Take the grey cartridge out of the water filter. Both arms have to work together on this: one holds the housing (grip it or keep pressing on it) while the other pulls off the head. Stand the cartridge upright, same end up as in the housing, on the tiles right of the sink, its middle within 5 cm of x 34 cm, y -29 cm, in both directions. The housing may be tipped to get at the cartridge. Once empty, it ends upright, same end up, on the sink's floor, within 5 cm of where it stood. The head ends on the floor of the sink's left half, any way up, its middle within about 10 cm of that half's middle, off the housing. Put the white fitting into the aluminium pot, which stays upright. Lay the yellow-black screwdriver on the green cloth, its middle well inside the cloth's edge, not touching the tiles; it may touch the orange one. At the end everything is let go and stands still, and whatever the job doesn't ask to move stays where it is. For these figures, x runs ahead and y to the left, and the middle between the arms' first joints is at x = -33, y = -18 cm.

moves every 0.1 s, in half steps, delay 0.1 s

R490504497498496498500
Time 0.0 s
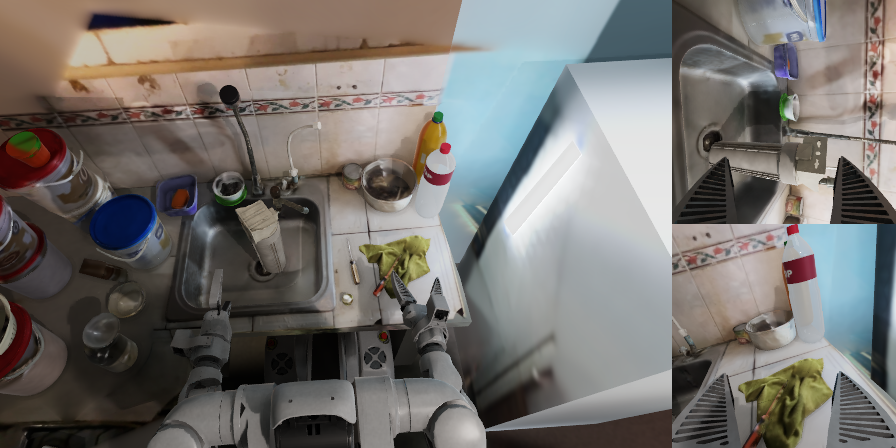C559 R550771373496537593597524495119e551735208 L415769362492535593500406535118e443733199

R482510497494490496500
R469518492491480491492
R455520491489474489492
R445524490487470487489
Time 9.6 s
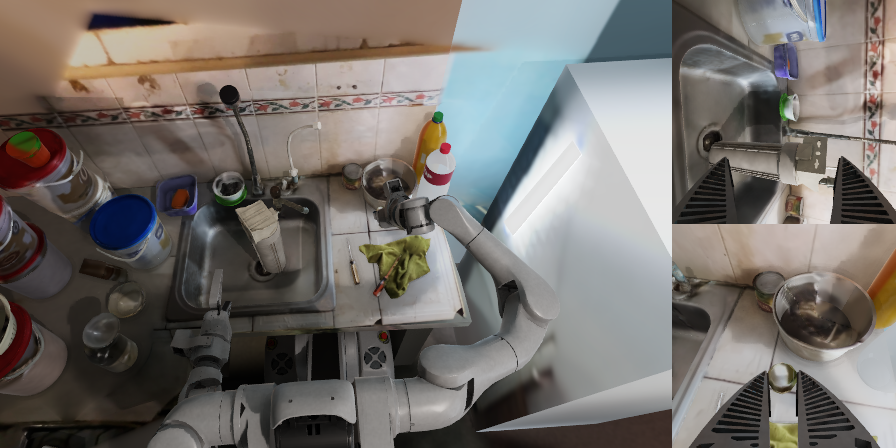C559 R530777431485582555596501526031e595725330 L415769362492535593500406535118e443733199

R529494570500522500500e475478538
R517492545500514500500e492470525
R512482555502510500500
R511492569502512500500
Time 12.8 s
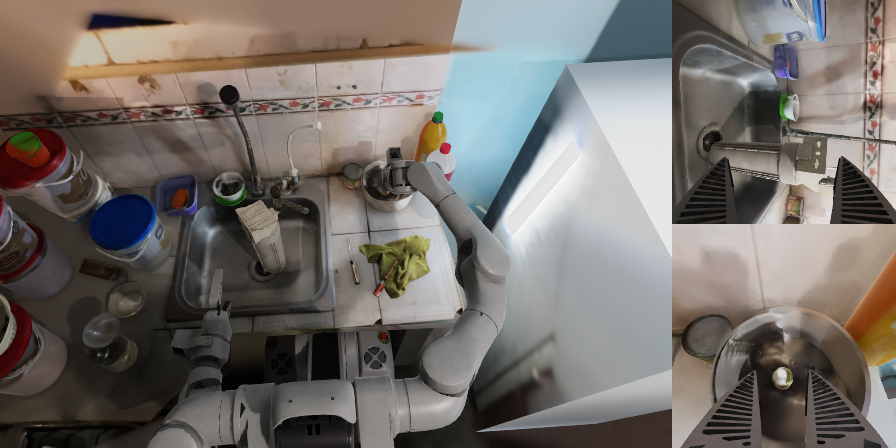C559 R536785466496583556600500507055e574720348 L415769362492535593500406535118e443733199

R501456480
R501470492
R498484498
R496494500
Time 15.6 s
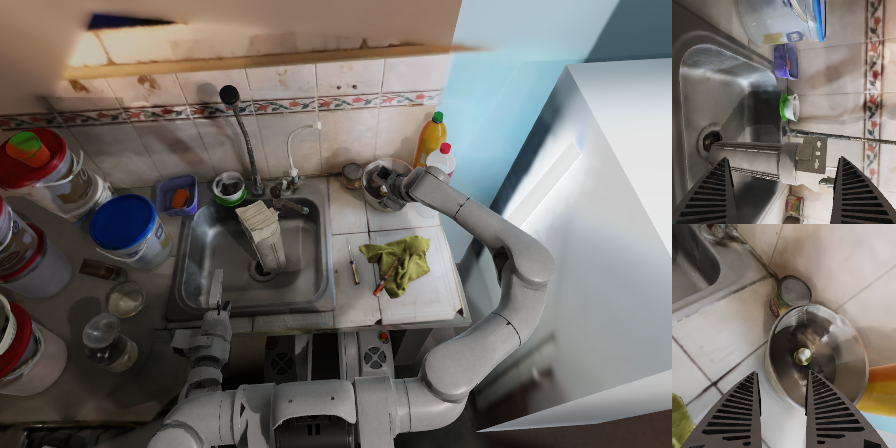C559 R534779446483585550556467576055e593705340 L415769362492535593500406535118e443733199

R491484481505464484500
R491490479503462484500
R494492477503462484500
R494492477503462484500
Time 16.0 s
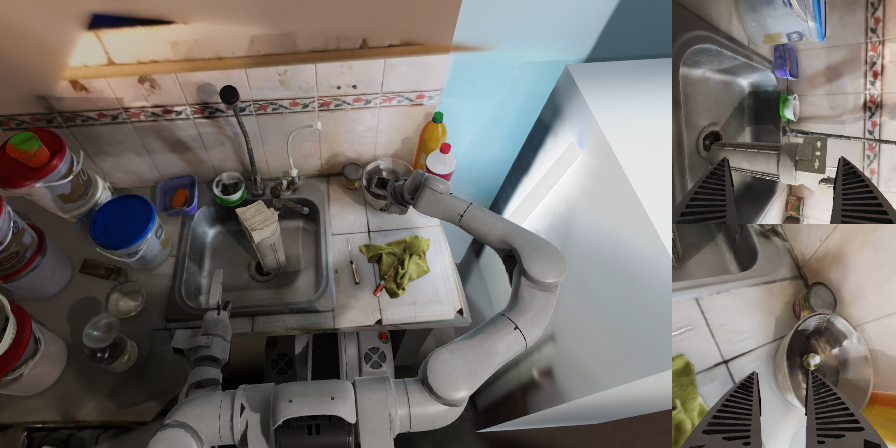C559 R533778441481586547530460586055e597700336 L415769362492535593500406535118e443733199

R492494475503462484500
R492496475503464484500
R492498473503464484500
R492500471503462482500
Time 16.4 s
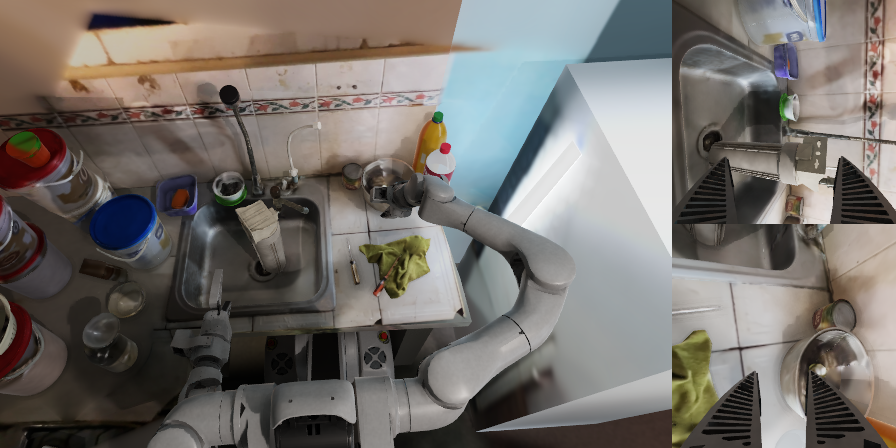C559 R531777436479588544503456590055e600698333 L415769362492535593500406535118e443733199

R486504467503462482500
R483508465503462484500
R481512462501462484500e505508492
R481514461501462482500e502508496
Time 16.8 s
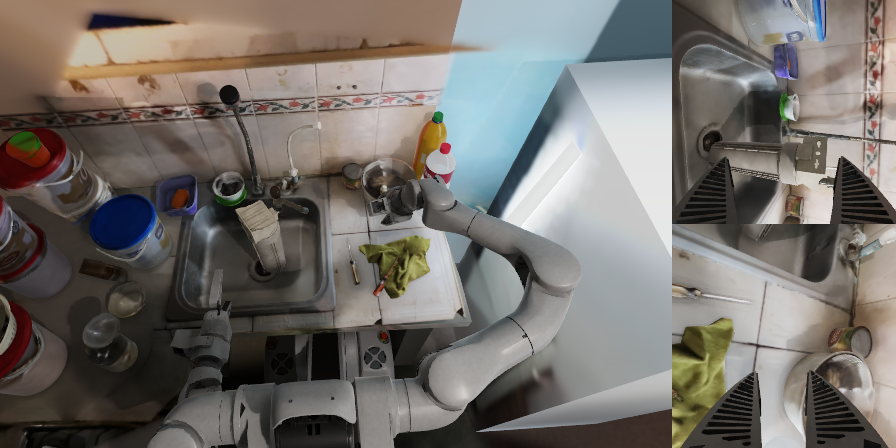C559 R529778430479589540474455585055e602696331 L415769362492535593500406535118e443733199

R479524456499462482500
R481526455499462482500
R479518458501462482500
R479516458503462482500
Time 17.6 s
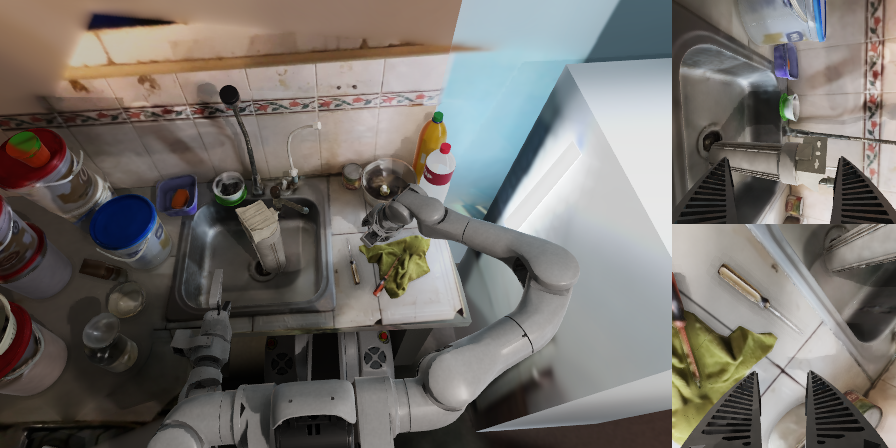C559 R520784414482593533426465558055e601696331 L415769362492535593500406535118e443733199

R479518458501460482500
R481518459501462482500
R481518459501462480500
R481516459501462480500
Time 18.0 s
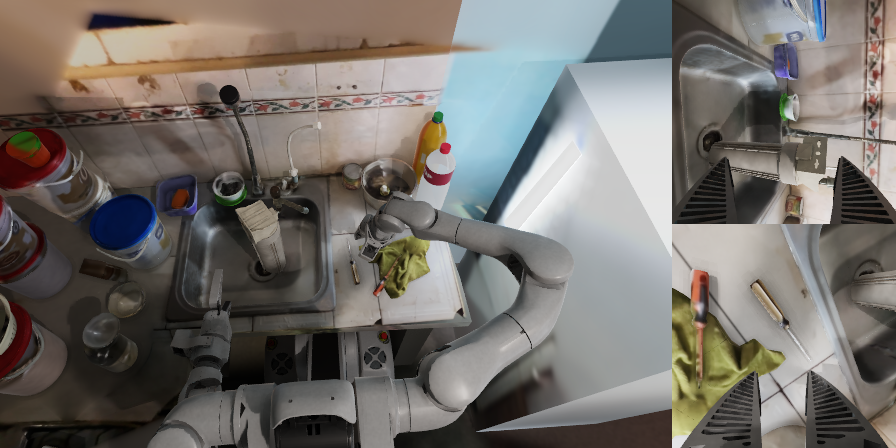C559 R516787407485594530410475535055e599694334 L415769362492535593500406535118e443733199

R481516459503462482500
R483518461503460482500
R485518461501462482496
R487516465501468482500
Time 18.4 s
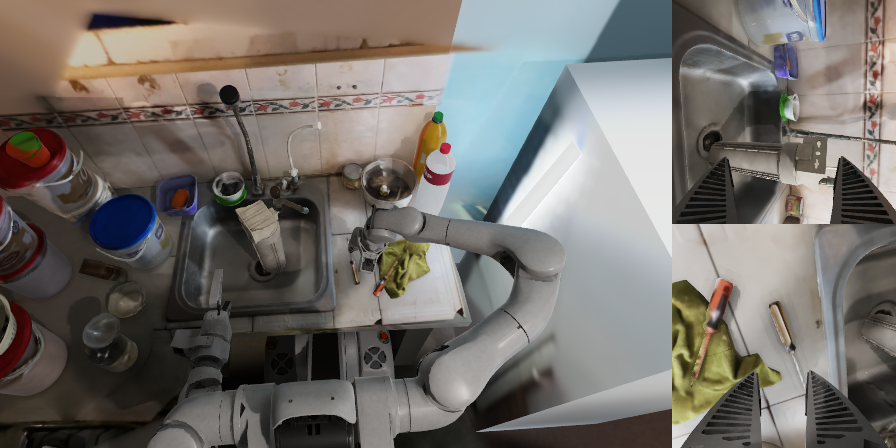C559 R512790399488595528402485510054e596693337 L415769362492535593500406535118e443733199

R490512475501476486500
R493510479501480490500
R497510484503482490500
R497508484503484490500e487478511
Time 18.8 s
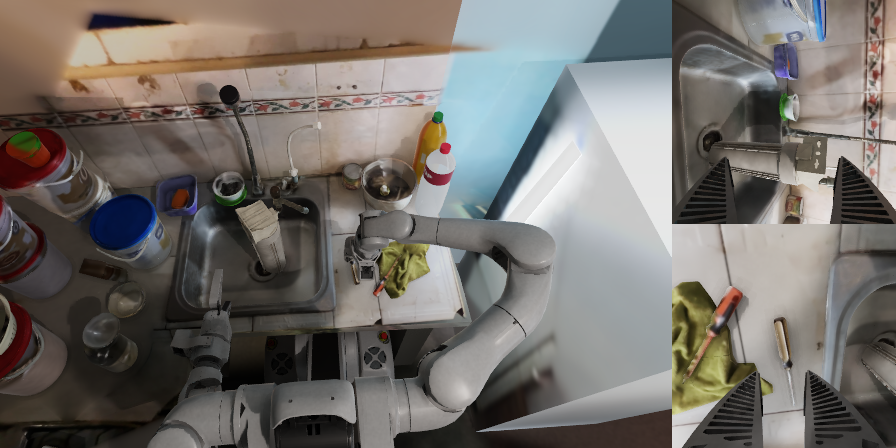C559 R509791394491596527400493494051e593691340 L415769362492535593500406535118e443733199

R497508486501486492500e485474511
R494500494502488494500
R496502494500490494500
R499506492500490494500
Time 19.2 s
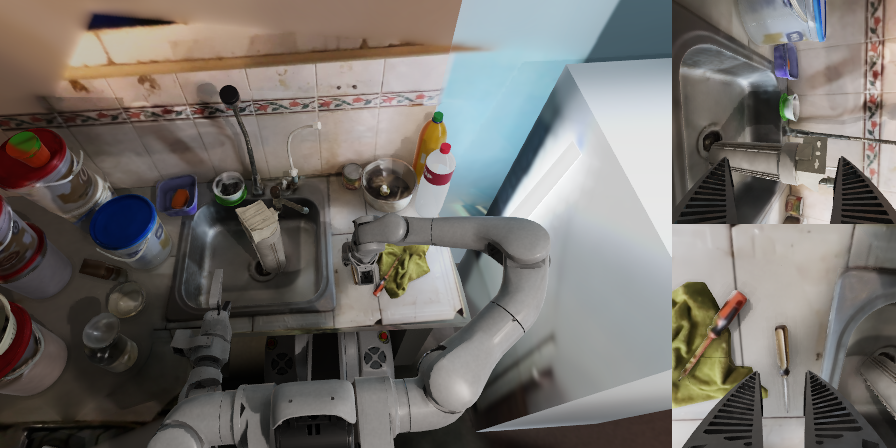C559 R508792391493596527401497486051e591688342 L415769362492535593500406535118e443733199

R501506492500490494500
R502506494500492496500
R504504496e494484504
R504504500e496484502
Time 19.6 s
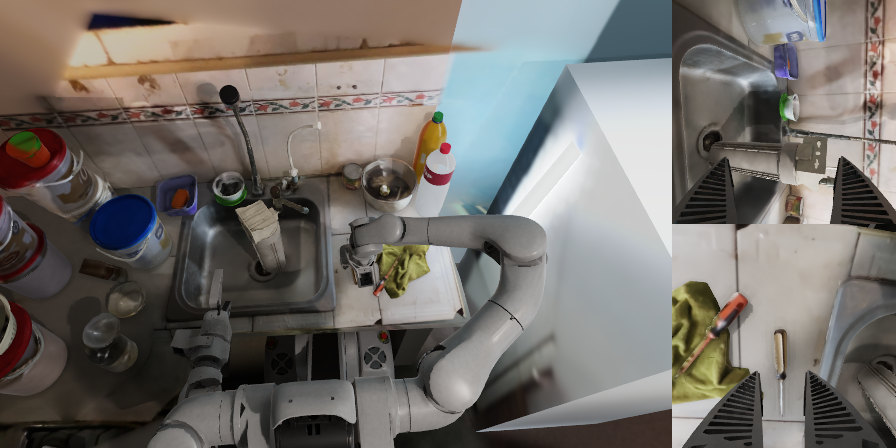C559 R508793390494596527402499481051e590687343 L415769362492535593500406535118e443733199

R500498504
hold
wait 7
R502508500
R500518500
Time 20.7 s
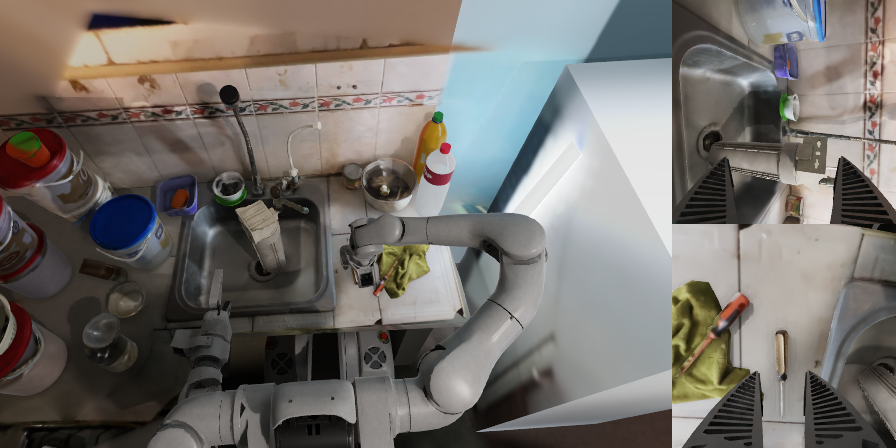C559 R508793390494596527402500480051e589686343 L415769362492535593500406535118e443733199

R498532500
R498542500502500500500
R500546498
R498546496
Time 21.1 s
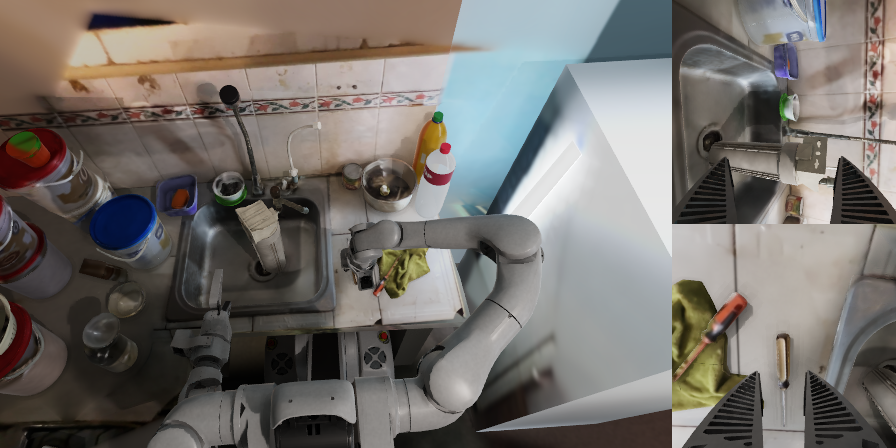C559 R508799391495596528402500481051e589688344 L415769362492535593500406535118e443733199

R498538498
R498530500
R498520500e491504507
R498514500
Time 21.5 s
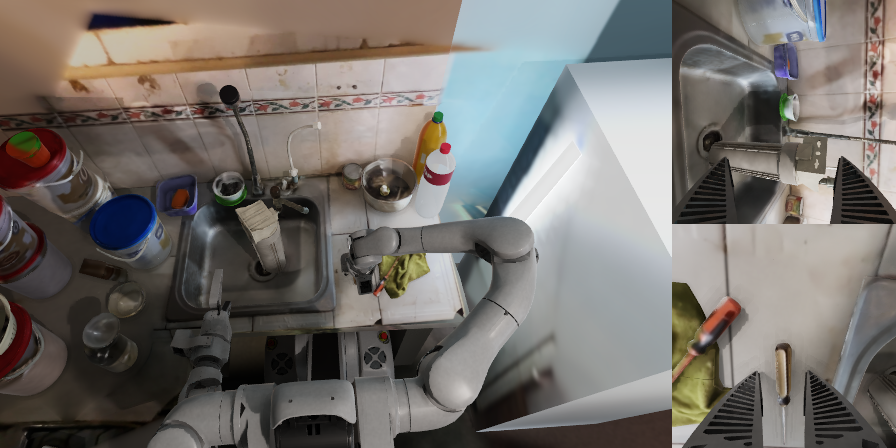C559 R508806390494596527402500481051e588692344 L415769362492535593500406535118e443733199

R496504504500500500460
R498500506502500500460
R498498502500500500480
R498500500500500500495
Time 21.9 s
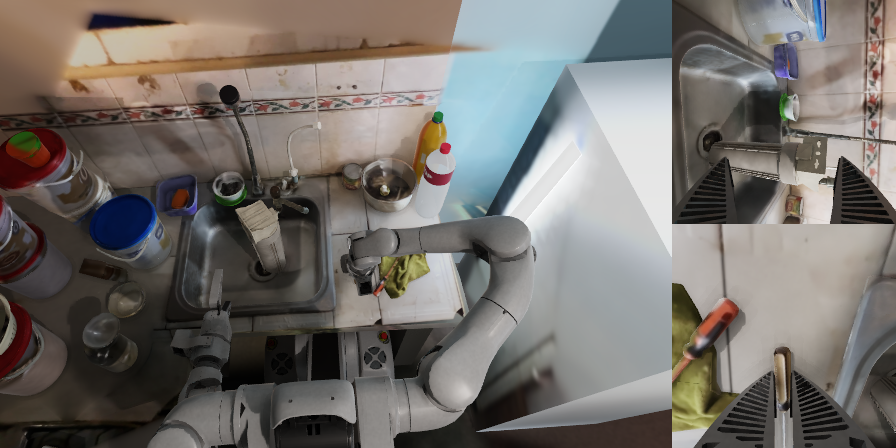C559 R508807390495596528402500481017e587691345 L415769362492535593500406535118e443733199

R498500500500500500495
R498500500500500500495
R498484500500500500505
R498470500
R500454502
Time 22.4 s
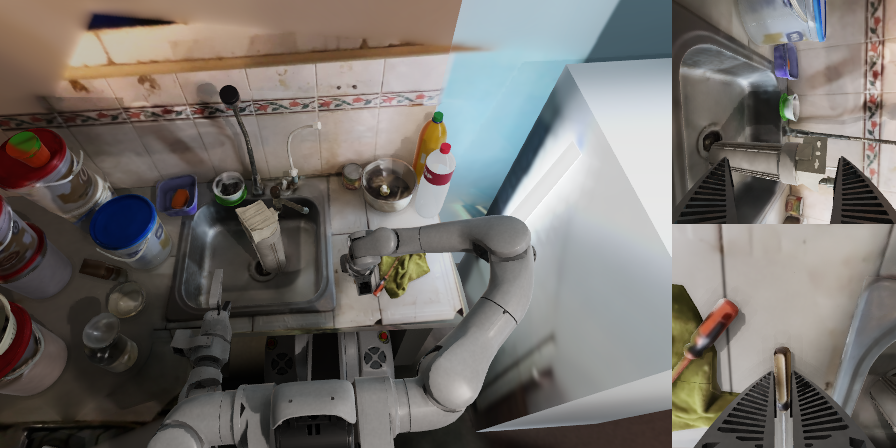C559 R508806390495596527402500481017e587691345 L415769362492535593500406535118e443733199

R500446502
R500450504
R500456504
R500474502
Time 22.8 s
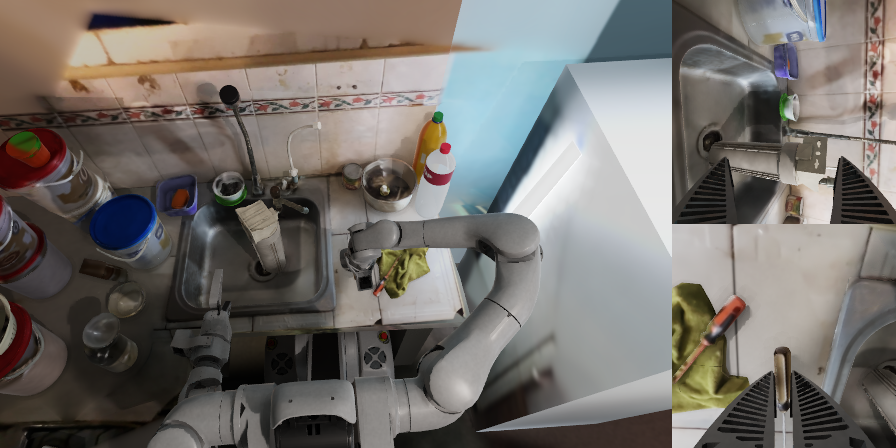C559 R508797390495596527402500481017e588687344 L415769362492535593500406535118e443733199

R500488502
R500496500
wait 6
R510498501500506500500
R518498501502512502500
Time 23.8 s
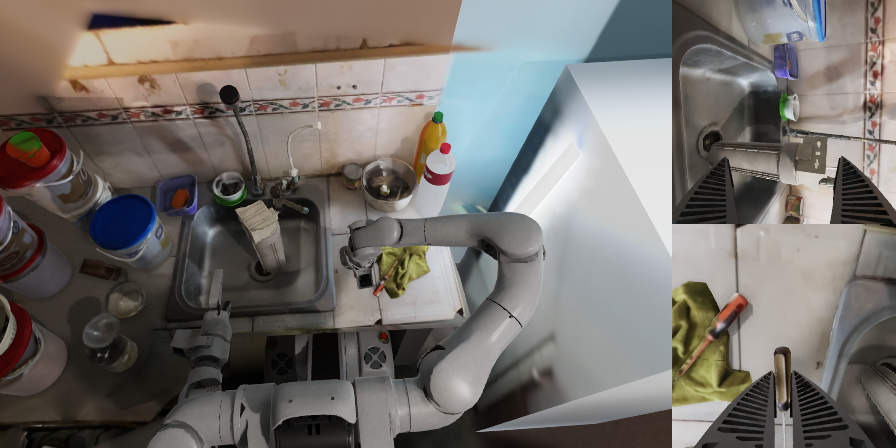C559 R508795390495596527402500482017e589686343 L415769362492535593500406535118e443733199

R534498504502524504500
R546498503502532506500
R554496504502538506500
R558496504502540506500e537500463
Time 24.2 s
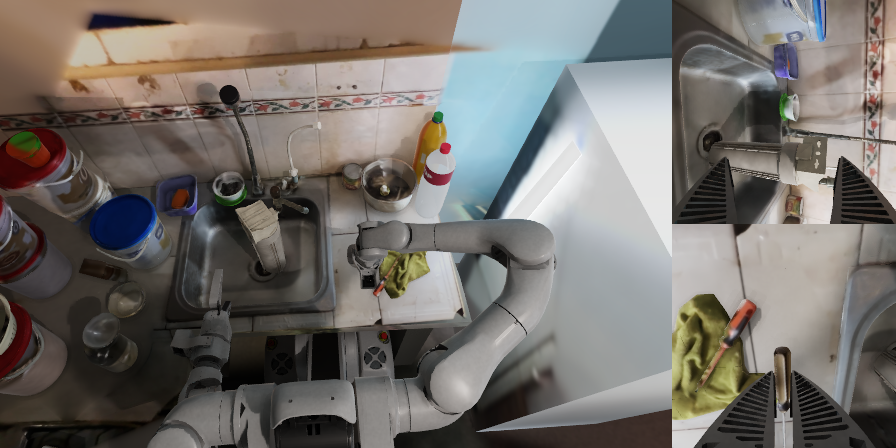C559 R515794391497596529400497499017e594687339 L415769362492535593500406535118e443733199

R560498504503540508500e535500462
R558494508505540508500
R556496508503542508500
R558500506502542506500
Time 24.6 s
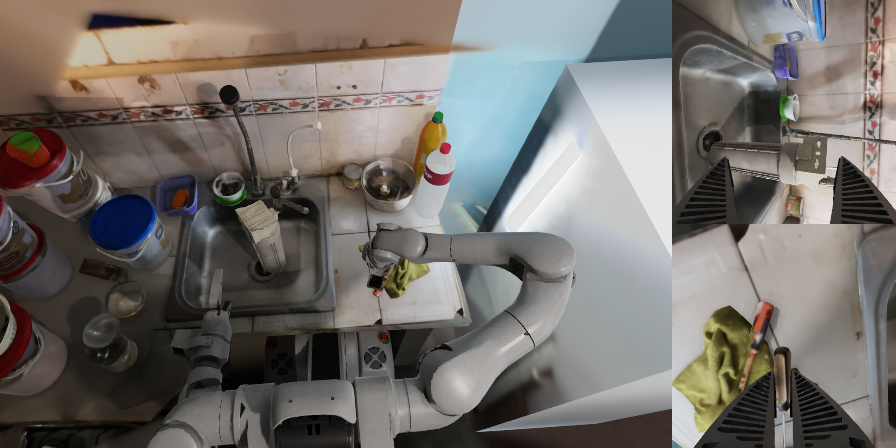C559 R526793391500595531404492526017e601688331 L415769362492535593500406535118e443733199

R560504504502542506500
R560508502503540508500
R558510500501540508500
R558510502502540506500e514498475
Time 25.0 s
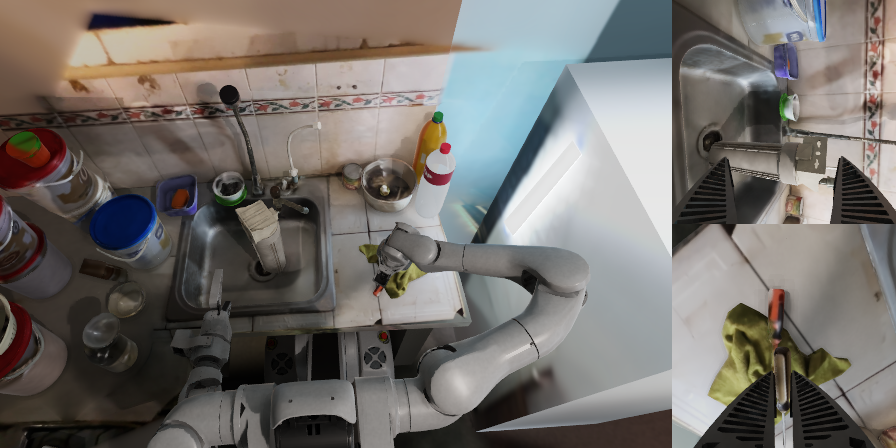C559 R537793392504595532415487551017e606691325 L415769362492535593500406535118e443733199

R550522500502536506500e507492484
R537520511506528504500
R523528510504516502500
R514542499500510502500
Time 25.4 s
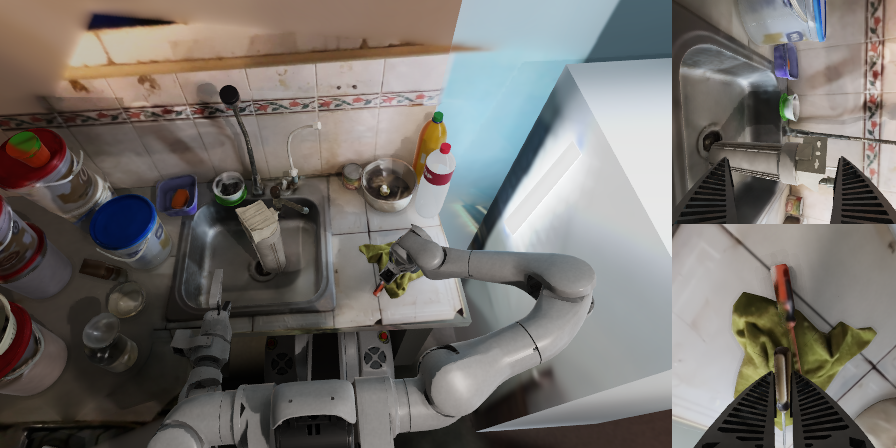C559 R546797393508594532429483568017e607692322 L415769362492535593500406535118e443733199

R508540497
R504530496
R504518498500500500519e495492508
R504510498500500500519e498490506
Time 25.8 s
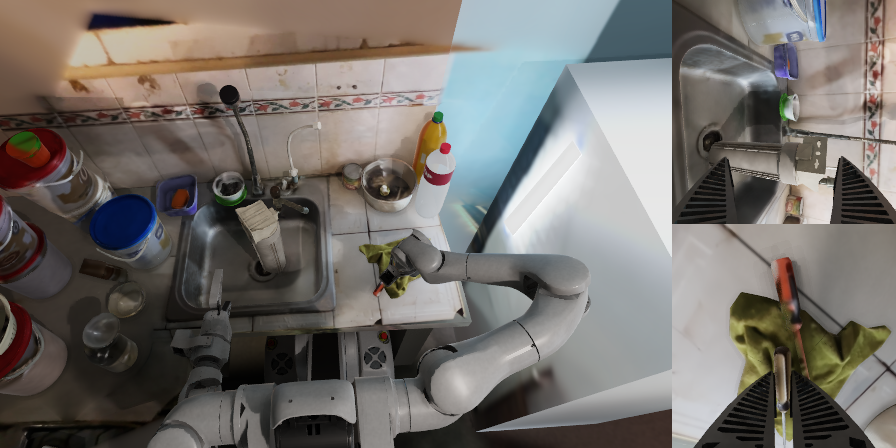C559 R547803392508595531431483571020e607693322 L415769362492535593500406535118e443733199

R502498506502500498512
R502498506
hold
hold
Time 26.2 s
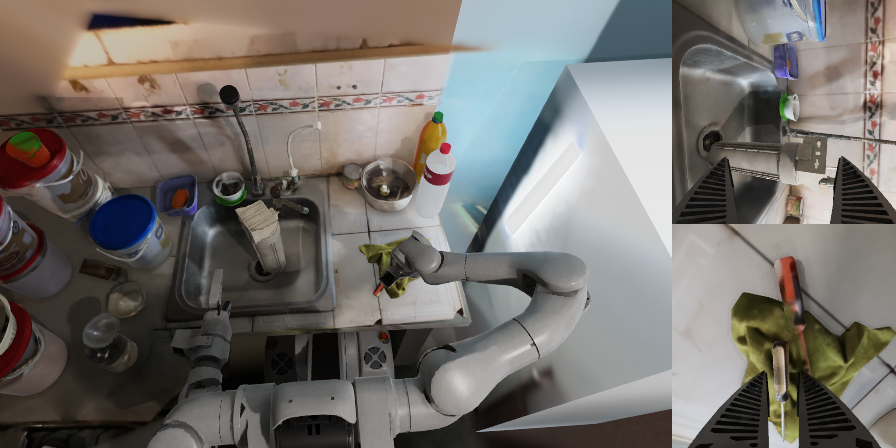C559 R547804393509594532431483571034e607692323 L415769362492535593500406535118e443733199

hold
R500484502
R500468502
R500448500
R498434500
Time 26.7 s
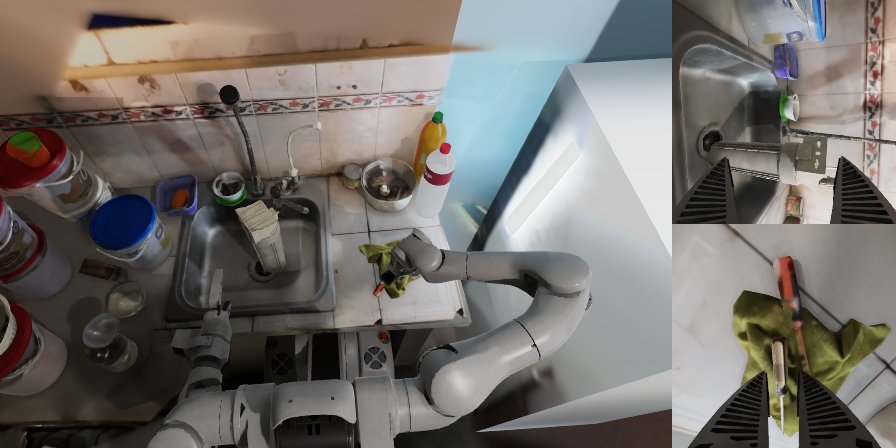C559 R548800393509594531431483571034e607691322 L415769362492535593500406535118e443733199

R498438504
R498448504
R498470502e500472496
R498488500e498476500
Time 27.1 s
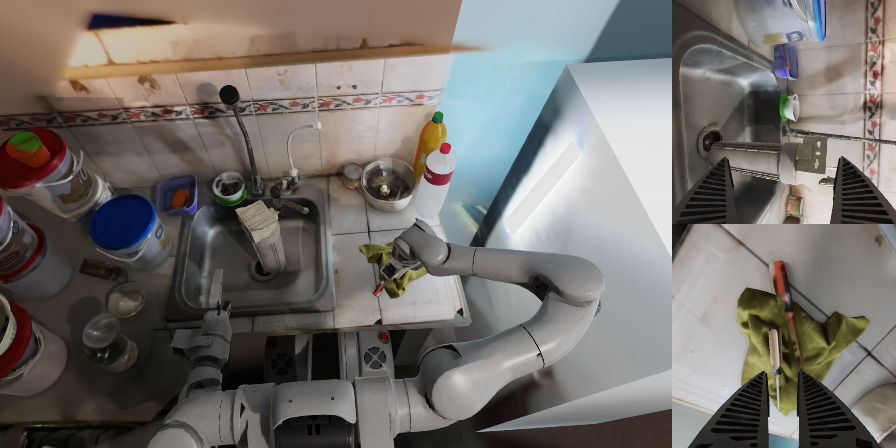C559 R548790392509595531431483571034e608688320 L415769362492535593500406535118e443733199

R500492506
R500496504
hold
hold
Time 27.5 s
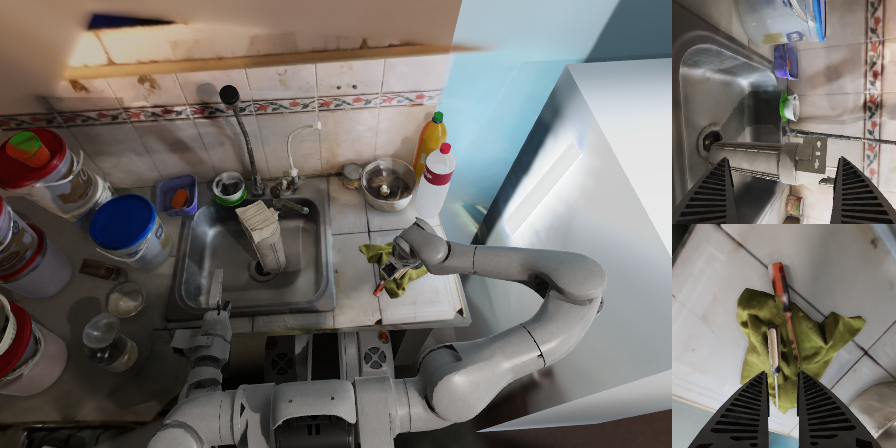C559 R547789393509594532431483570034e608685320 L415769362492535593500406535118e442734199

R490500501500504506506 L501494508502504504500
R480502503499506512506 L505488518501508510500
R474502504499508514513 L510484525503512512490e425520505
R474504500497508514511e500496500 L510480527503512514490e415518506
R474504500497508516506e500496500 L508482525503512514495
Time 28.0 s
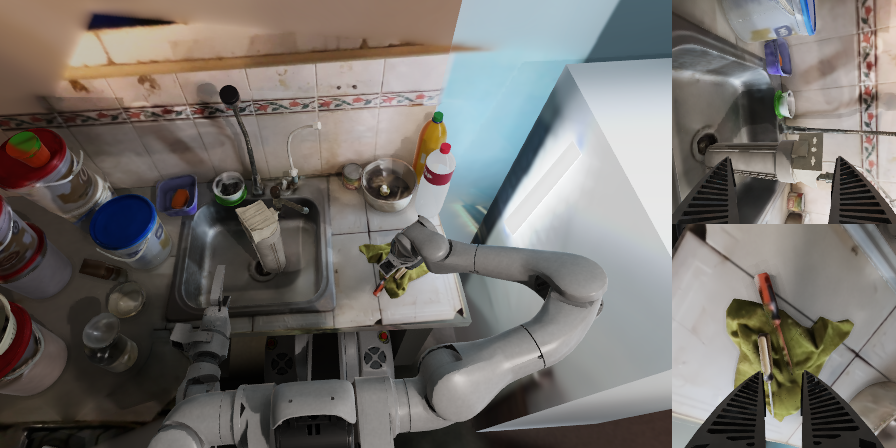C559 R543789393503595531436478573046e608686320 L416766366494534594508406534111e435737201

R473498506499508514500 L506482525503512512500
R471498506501508514513 L508482525503512512491
R472502504501508514513 L512482527503512514491
R472504498497508516507 L510482527503512514495
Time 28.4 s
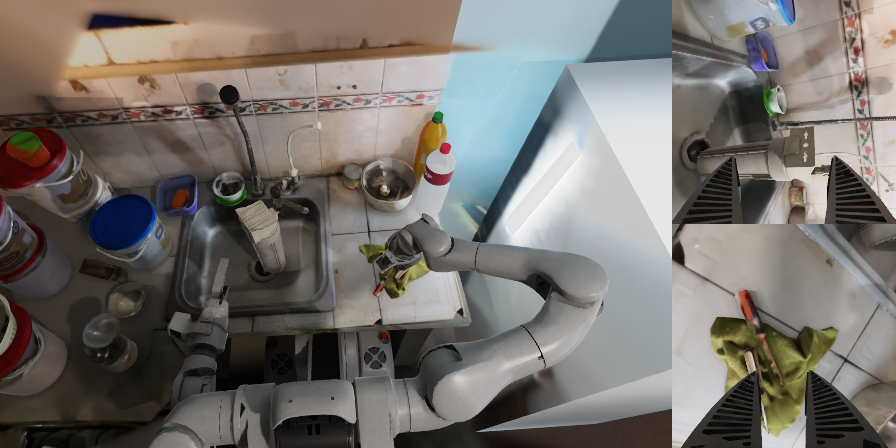C559 R538789394495595530443472577057e608686319 L417763370498531595519407531101e425741204

R472504498497508516500 L508482527503512514500
R476504500499508512500 L510484523501510510500
R474504500499508512513 L510484523501510510490
R472504500499508514513 L508484523503512512490
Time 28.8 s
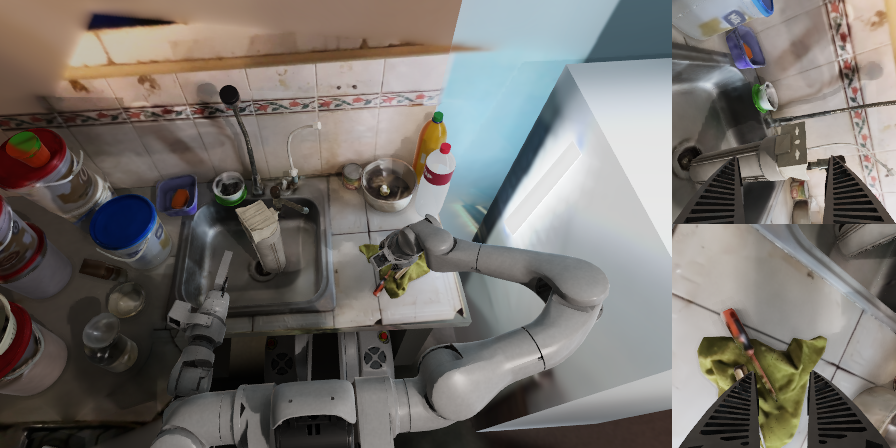C559 R532789394487594530450468580063e609689319 L418760375502530595529409528096e418745208

R472504500497508516507 L508484525503512514495
R472504500497508516500e500500498 L510484525503512514500
R476504500499506512500e500496500 L508484523503510512500
R476500502501506512513 L508484523503510512491
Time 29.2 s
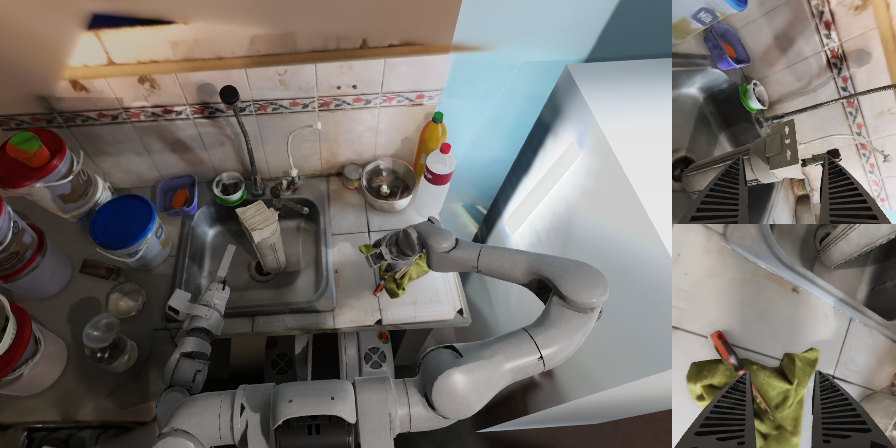C559 R527790394479593530459464584072e609690318 L419756379507529596539411524088e410748214

R472498504499508514513 L508484525501512512491e452506533
R470502500497508516507 L508482525501512512495e447504536
R472504502499508514500 L508482525503512514500
R474504498499506512500 L508486523503510512500
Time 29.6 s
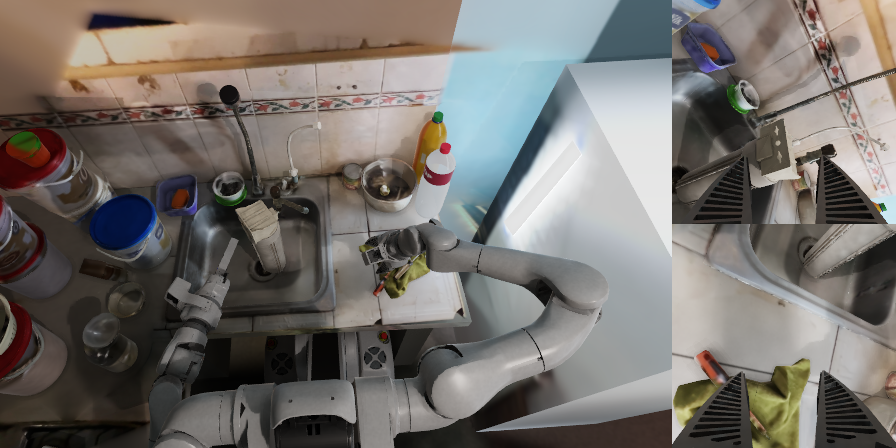C559 R521789396472591531467461586084e609691318 L420753384511528595548414519079e401749220

R476504498497506514513 L508486523503510512491
R472504498497508516513e500500498 L508484525503512514491
R470504502499508516508e500498500 L508482525503512514495
R469498506501508514500 L506482525501512514500
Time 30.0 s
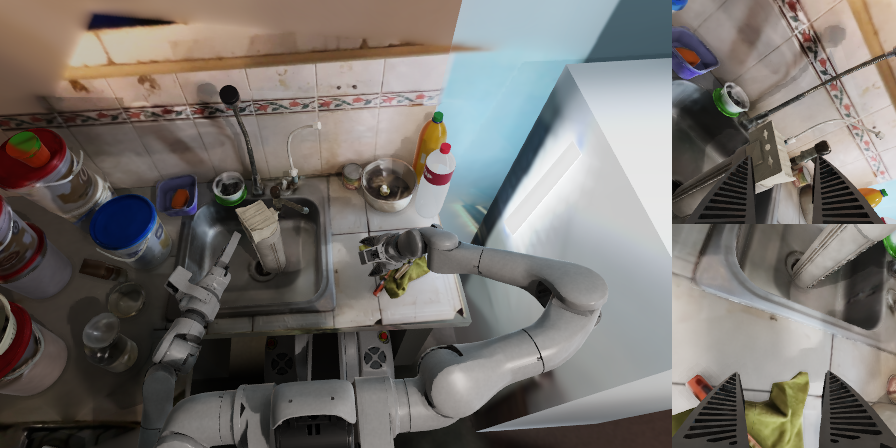C559 R516790395464588531476459588095e610692317 L422750389516527595557419514069e394749226

R474498504499506512500 L507486521501510512500
R474502498497506512512 L507486521503510512494
R470502500499508514512 L508488523503512514494
R468504500499508516507 L510486523503512514500
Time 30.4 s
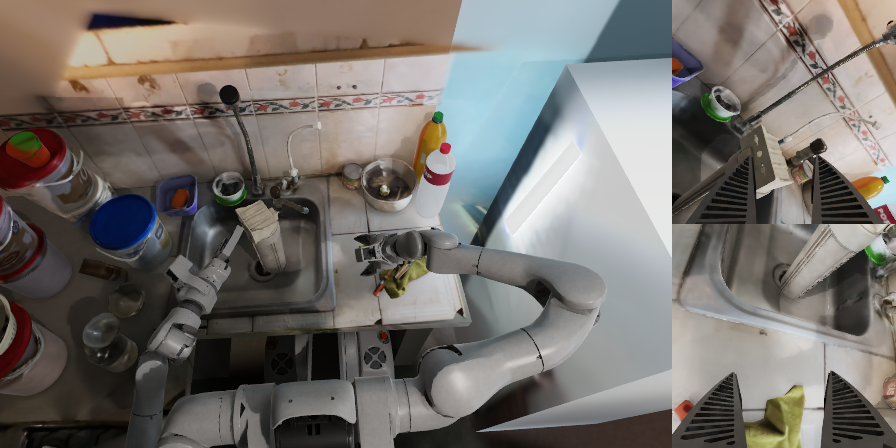C559 R511789397459585533484457589104e609693317 L423747393520528594564424509065e387748233

R468504498497508518500 L510484523503512514500
R476502498497506514500 L509486519503510510500
R476502500499506512510e500498502 L509490517503510512500
R470502502499508514510e498498504 L511494515503512514500
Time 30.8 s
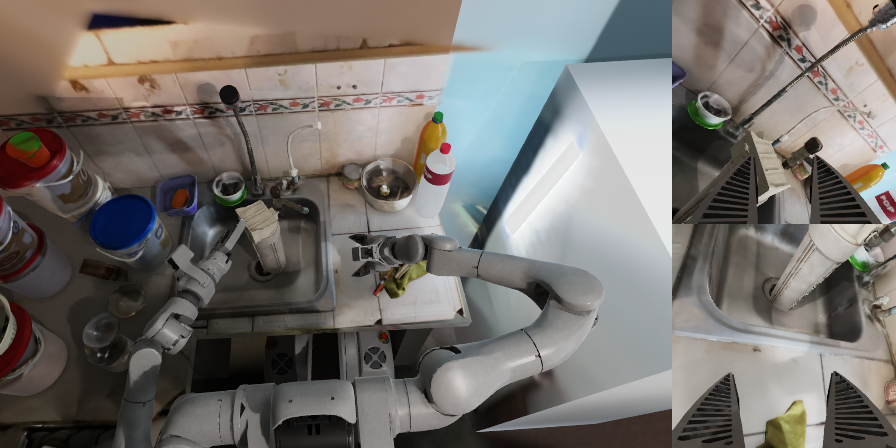C559 R505790397452581535493457590109e610695317 L424745397525528593571429502064e381746239

R468498504499508516506 L511494517503512514500
R468500502499508516500 L509494519503512514500
R476504498499506512500 L509496515503510512500
R476504498499506512500 L509498513503510512500
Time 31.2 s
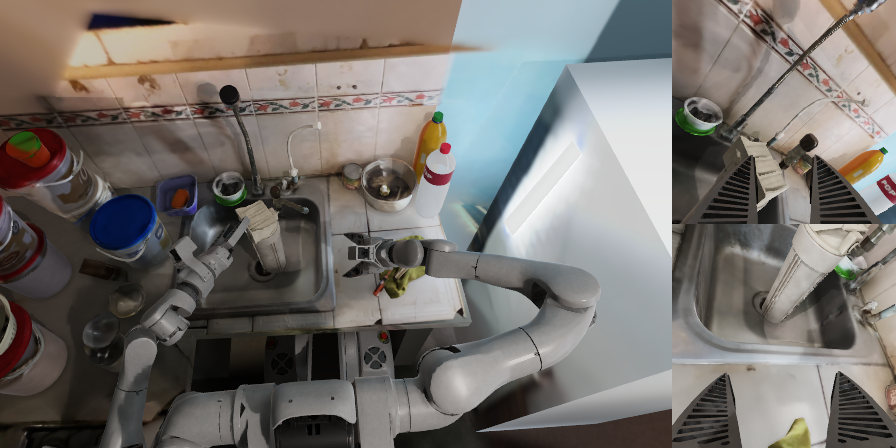C559 R500790398446576537503457590116e609696317 L426744400529528591577436495063e377743245

R470500500499508516500 L511498515503510514500
R468502500497508516500e497502508 L511498517503512514500
R468504500497508516500e495500510 L513498515503512514500
R474500500499506512500 L509500513501508512500
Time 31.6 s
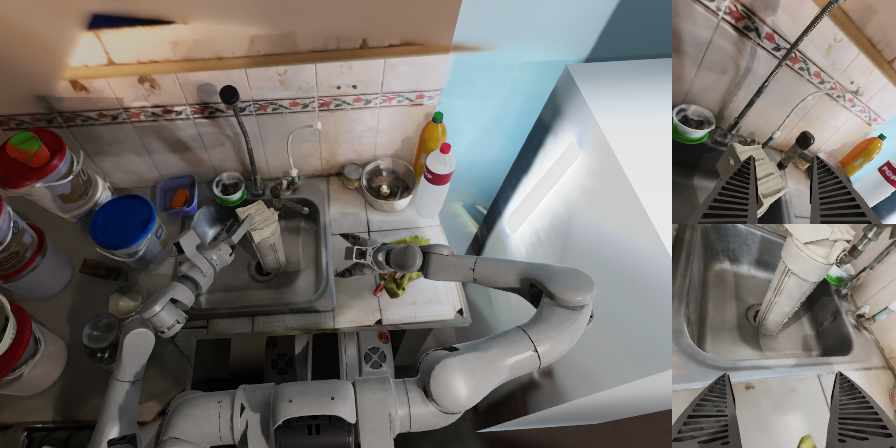C559 R494790398441570540513459590116e609698318 L429743402533529590581443488063e373740249

R474502498499506512500 L509498513501510512500
R470504496497506514500 L509498515503512514500
R466504498499506516500 L511498515503512514500
R468504500499508518500 L513498515503512514500
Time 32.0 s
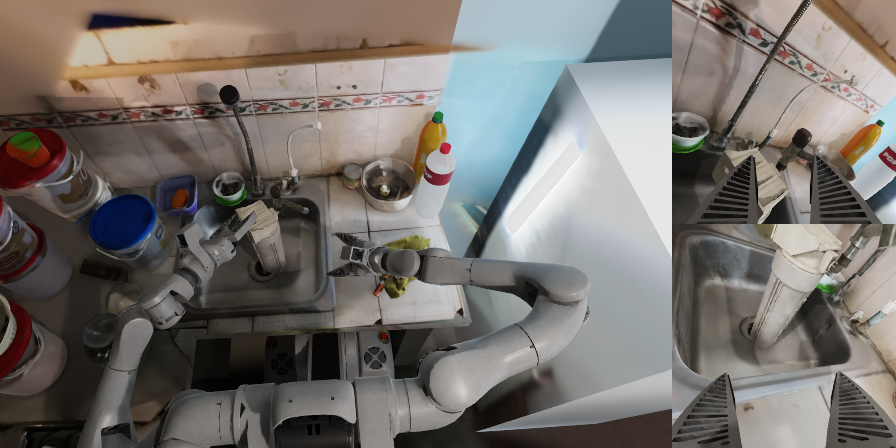C559 R489789399437565543521461590116e608699319 L431743405537531587585451481063e370736254

R474504496497506514500 L507498513503508512500
R474504496497506512500 L507498513503508512500
R470502500499508514500 L511498513501510514500
R466504498499508516500 L511498517503512514500
